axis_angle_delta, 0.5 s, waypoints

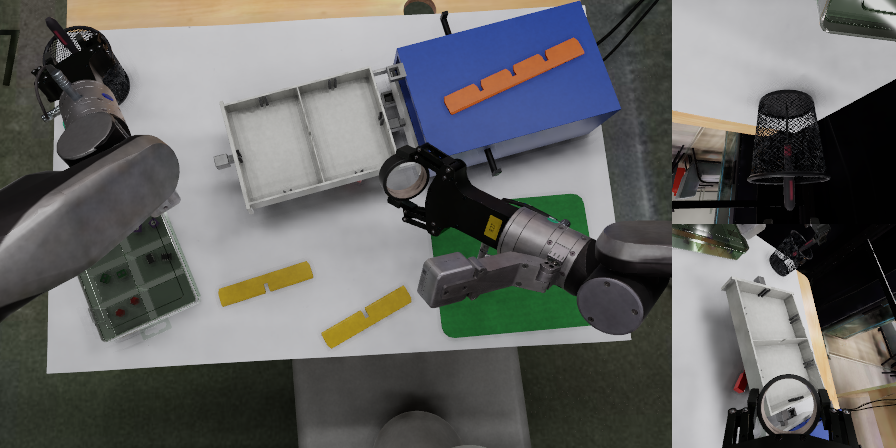R 367 54 158, 56 71 -42, 71 -15 69, 56. L 551 453 148, 72 42 -56, -50 86 0, 35. Camera 204 146 816, 17 -1 -98, -6 -100 0

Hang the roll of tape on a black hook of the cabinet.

right position: -3.5 -11.4 -3.2; rotation: -0.14 -0.98 0.14 37.0; gripper: 4.6
left position: 0.0 0.0 0.0; rotation: -0.97 -0.20 0.11 0.1; gripper: 3.6
